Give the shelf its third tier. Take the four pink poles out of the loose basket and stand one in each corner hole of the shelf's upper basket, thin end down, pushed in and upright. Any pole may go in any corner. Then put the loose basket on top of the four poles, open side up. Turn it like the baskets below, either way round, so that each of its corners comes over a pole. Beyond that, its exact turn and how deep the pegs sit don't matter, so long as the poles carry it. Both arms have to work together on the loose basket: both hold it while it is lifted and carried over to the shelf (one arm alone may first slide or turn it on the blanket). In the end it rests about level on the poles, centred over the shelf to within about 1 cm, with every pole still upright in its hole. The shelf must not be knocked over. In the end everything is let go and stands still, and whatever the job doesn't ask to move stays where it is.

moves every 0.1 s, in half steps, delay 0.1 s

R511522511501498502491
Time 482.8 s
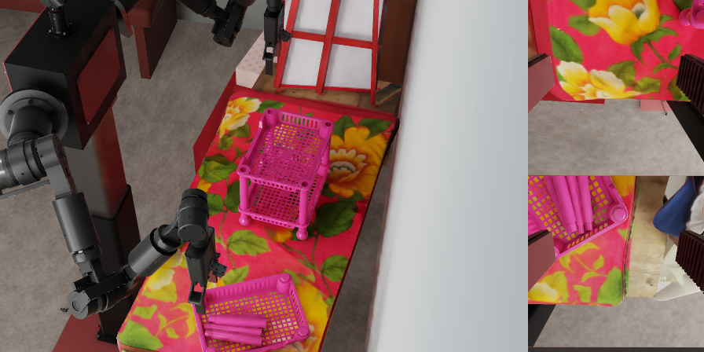C548 R467919525502600498474499403087e414887512 L508918746499600499476499403087e477890783

R520542528501494504491 L504498501
R530566544502490506479 L504498501
R539582552502488508486e498510517
R542592557502488508477e504508522
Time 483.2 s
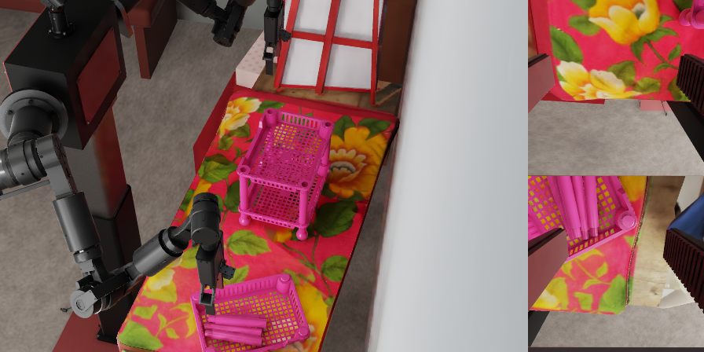C548 R472929530500600498479498402067e414889515 L508918747499600499476499403087e477890783

R542594557502488508487
R543594559502488508486
R545592560502488508495
R540590557502490508500
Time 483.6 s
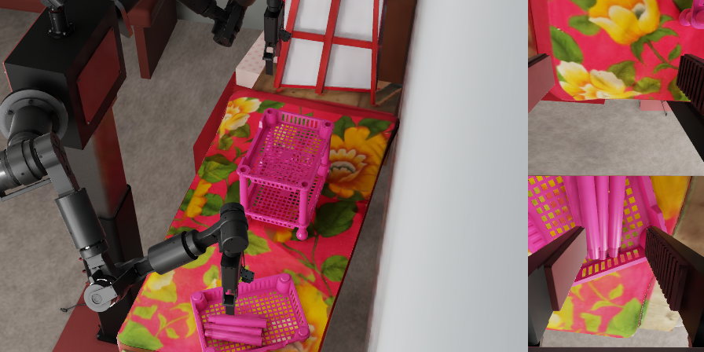C548 R482949541496600499488499401045e416891521 L508918747499600499476499403087e477890783

R537586552503490505500
R517576533503494503500
R500566516
R496536507
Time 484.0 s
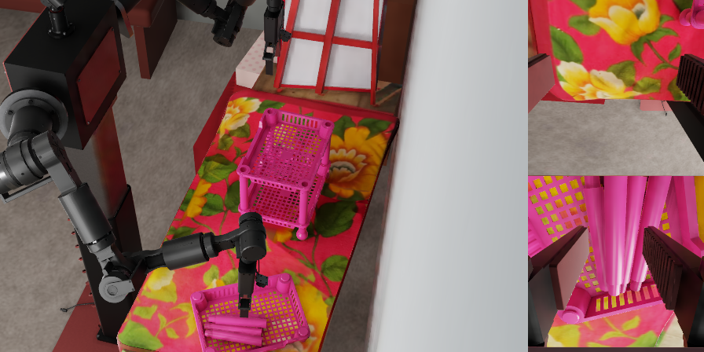C548 R488965549494600500494500400043e419892528 L508918747499600499476499403087e477890783

R495512505
R499500504
hold
hold
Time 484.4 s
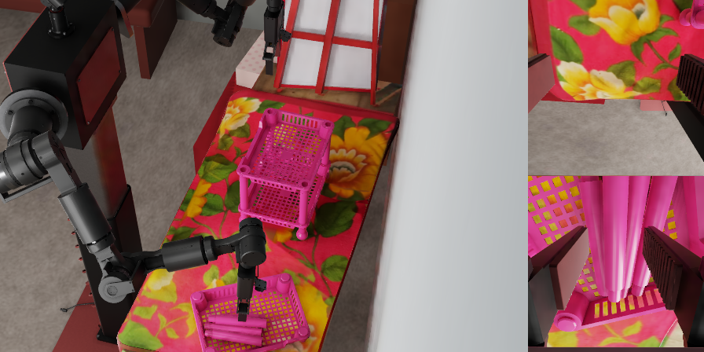C548 R487969549493600500494500400043e418893529 L508918747499600499476499403087e477890783

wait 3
R500520500
R498542501499502502500
R496548501
R496544501
R496538501
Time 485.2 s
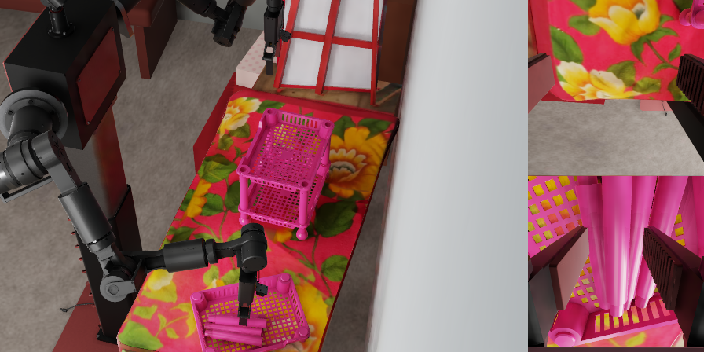C548 R488976549492600500493499400043e417894531 L508918747499600499476499403087e477890783

R496534501
R498520501500500500460
R498506499500500500460
R498500499500500500470
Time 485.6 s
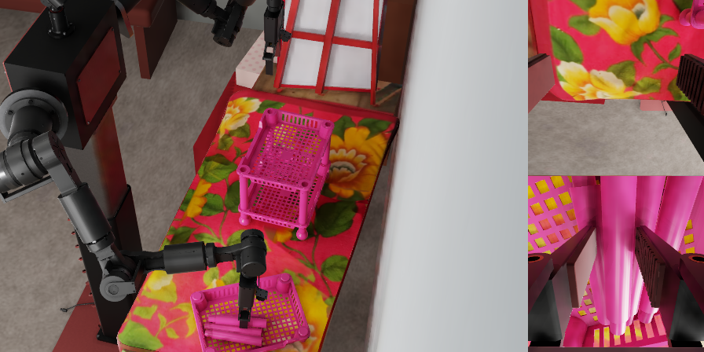C548 R487981549492600500493500400026e416895532 L508918747499600499476499403087e477890783

R500500500500500500479
R500502500500500500479
R500502500500500500479
hold
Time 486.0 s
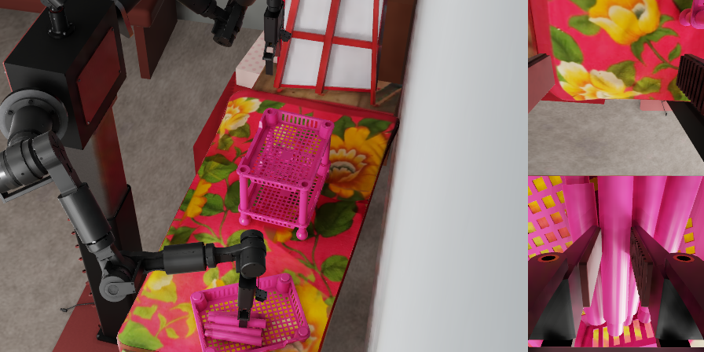C548 R487981549492600500493499400022e416895532 L508918747499600499476499403087e477890783

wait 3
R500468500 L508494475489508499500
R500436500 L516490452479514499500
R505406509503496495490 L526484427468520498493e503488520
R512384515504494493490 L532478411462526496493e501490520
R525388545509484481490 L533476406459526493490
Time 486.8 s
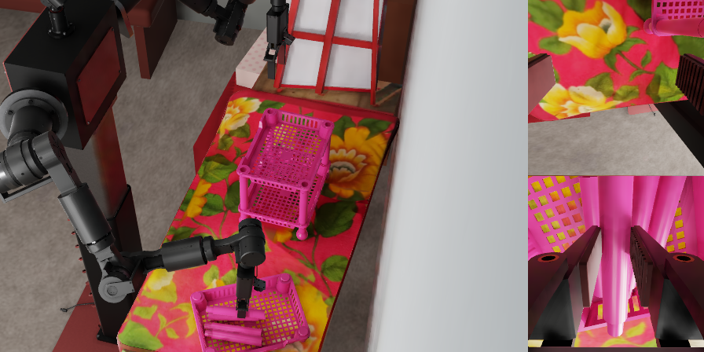C548 R486968551493600501495501400014e417894530 L512916734499598481463482409083e477890784

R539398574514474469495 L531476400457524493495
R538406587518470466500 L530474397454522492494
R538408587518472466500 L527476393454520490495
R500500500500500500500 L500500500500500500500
